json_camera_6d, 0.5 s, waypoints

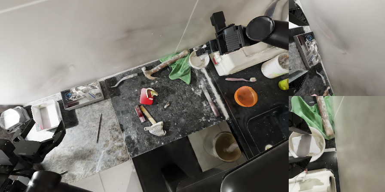R 318 -234 856, -8 -3 100, 97 -25 7, 56. L -357 85 599, 4 -67 74, 100 7 0, 103. Camera 894, 2 -22 -97
{"right": {"position": [0.318, -0.234, 0.856], "rotation": [-0.243, -0.968, -0.053, 0.966, -0.247, 0.073], "gripper": 0.056}, "left": {"position": [-0.357, 0.085, 0.599], "rotation": [0.051, -0.735, -0.676, 0.998, 0.066, 0.005], "gripper": 0.103}}

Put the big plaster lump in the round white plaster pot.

{"right": {"position": [0.316, -0.219, 0.907], "rotation": [-0.243, -0.969, -0.053, 0.966, -0.247, 0.073], "gripper": 0.015}, "left": {"position": [-0.357, 0.085, 0.599], "rotation": [0.051, -0.735, -0.676, 0.998, 0.066, 0.005], "gripper": 0.103}}
